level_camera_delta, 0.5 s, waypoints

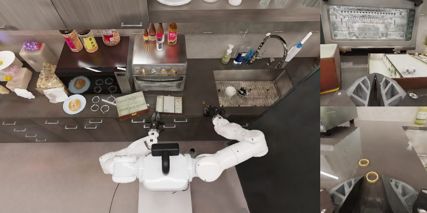R 381 1245 650, -16 47 87, 98 0 18, 33. L -36 1224 589, 12 6 99, 99 0 -12, 0. Camera 1253, -1 88 47, 100 1 0

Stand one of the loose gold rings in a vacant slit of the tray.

R499494499500500500481 L500500500500498500500
